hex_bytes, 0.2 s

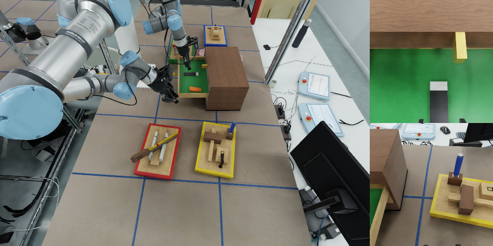R -36 730 662, 62 79 1, 1 0 -100, 37. L 39 812 1025, 29 96 0, 1 0 -100, 47. Camera 1006, 1 82 57, 100 -1 0

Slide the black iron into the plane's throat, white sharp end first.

80080080080080080095D7E980080E80080080075D
